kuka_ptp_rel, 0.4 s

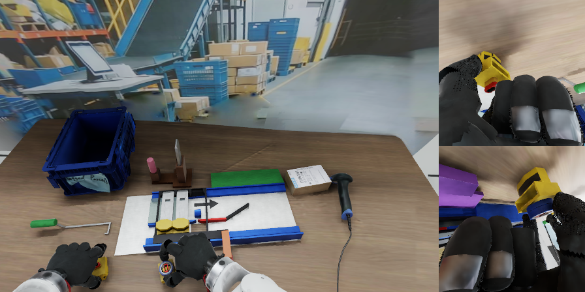R joints -93 -71 41 -92 -63 0 -6, 290 117 46, -20 79 -58, -97 -26 -1, 30, tips -16 -120 191, -12 -167 192, -19 -128 102, 4 -122 105, 16 -120 95. L joints 83 -11 -20 -116 24 41 16, 296 304 30, 7 -20 -98, 95 32 0, 42, tips -25 108 195, -26 166 200, -21 118 118, -1 113 120, 10 115 110. Camera 85 -14 684, 70 -1 -71, -2 -100 -1

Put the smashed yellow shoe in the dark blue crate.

R: GRIP(17.0)
L: PTP_REL {A1 -1.11, A2 1.58, A3 -0.74, A4 -1.90, A5 -0.32, A6 -0.10, A7 -2.08}
L: GRIP(30.5)
